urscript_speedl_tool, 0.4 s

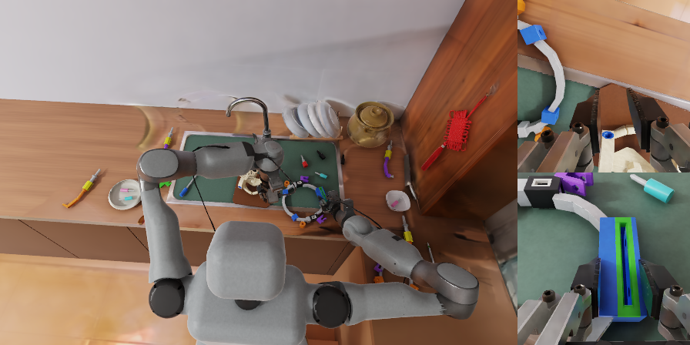R 290 1209 665, -21 61 77, 96 -1 28, 31. L 44 1096 584, 2 100 1, -96 2 -27, 22. Camera 1227, 0 84 55, 100 0 0

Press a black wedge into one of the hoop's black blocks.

speedl(in_tool([0.000, 0.000, -0.001, -0.01, -0.02, 0.01]), a=5) # right
rq_move(145) # right
speedl(in_tool([-0.031, 0.076, 0.015, 0.28, 0.11, -0.38]), a=5) # left
rq_move(174) # left
